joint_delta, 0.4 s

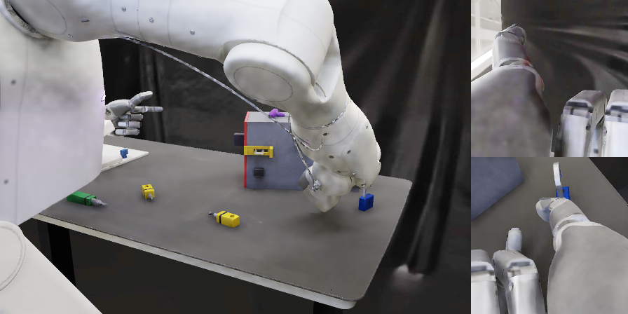R joints 52 -74 7 72 108 -21 -25, 483 -464 51, 98 -10 -16, -1 -86 51, 31, tips -44 -79 197, -41 -116 195, -23 -77 97, -3 -80 91, 15 -86 82. L joints 61 -45 -7 90 4 -28 33, 527 81 175, 46 -87 16, 78 31 -55, 97, tips -57 47 199, -60 162 196, -20 77 100, 0 78 93, 19 82 85. Camera -416 -695 397, 84 46 -29, 48 -87 0

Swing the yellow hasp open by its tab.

R651475301571289659518503t500499500i500501500
